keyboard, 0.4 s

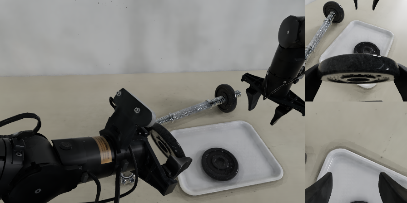R 288 391 394, 1 100 1, 58 0 -81, 59. L 18 313 233, 69 51 51, 61 -2 -80, 94. Camera 487, -1 66 75, 100 2 0

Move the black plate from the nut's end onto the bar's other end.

R> a33 r6 w18 i2 q45 l5 L> x19
